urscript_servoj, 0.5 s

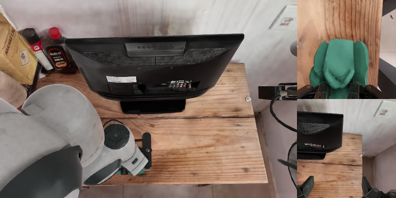R joints -1 -64 -8 -163 -6 126 -7, 345 -329 501, 46 -2 -89, 4 -100 4, 89. L joints -40 25 3 -160 14 185 39, 261 62 64, -1 0 -100, -100 0 1, 31. Camera 120 -20 975, 40 0 -92, -1 -100 0
servoj([-0.0196, -1.1192, -0.1427, -2.8517, -0.1120, 2.2038, -0.1237]) # right
rq_move(0) # right
servoj([-0.6975, 0.4324, 0.0537, -2.7966, 0.2390, 3.2224, 0.6751]) # left
rq_move(166) # left

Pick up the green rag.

servoj([-0.7090, 0.4602, 0.0621, -2.7836, 0.2359, 3.2390, 0.6712]) # left
rq_move(255) # left
